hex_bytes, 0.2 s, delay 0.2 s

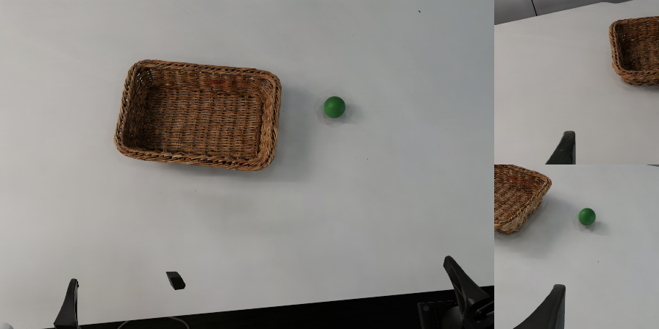R 304 556 45, -29 53 80, 94 -1 34, 99. L -266 550 1, -1 51 86, 99 13 -6, 99. Camera 834, 0 96 27, 100 0 0

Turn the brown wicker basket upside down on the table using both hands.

9427DF8578706FC8D9000800800800800800800000
